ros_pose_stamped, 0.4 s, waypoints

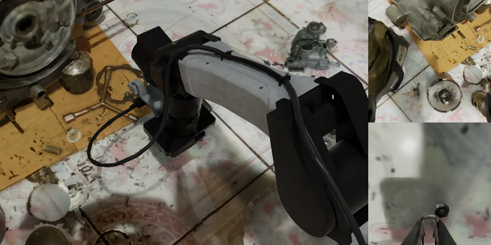R 357 -59 15, -1 -1 -100, 60 -80 0, 14. L 275 316 299, 44 -4 -90, -2 -100 3, 98. Camera -9 -5 714, 51 -8 -85, -4 -100 7
right_pose: {position: {x: 0.3573, y: -0.0585, z: 0.0155}, orientation: {x: 0.949, y: 0.316, z: -0.005, w: 0.001}}
right_gripper: {position: 0.0136}
left_pose: {position: {x: 0.2752, y: 0.3157, z: 0.2993}, orientation: {x: 0.975, y: -0.005, z: 0.224, w: 0.017}}
left_gripper: {position: 0.0981}

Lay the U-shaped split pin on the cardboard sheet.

right_pose: {position: {x: 0.3760, y: -0.0099, z: 0.0631}, orientation: {x: 0.947, y: 0.316, z: 0.051, w: -0.022}}
right_gripper: {position: 0.0099}
left_pose: {position: {x: 0.2752, y: 0.3156, z: 0.2996}, orientation: {x: 0.974, y: -0.005, z: 0.224, w: 0.017}}
left_gripper: {position: 0.0982}
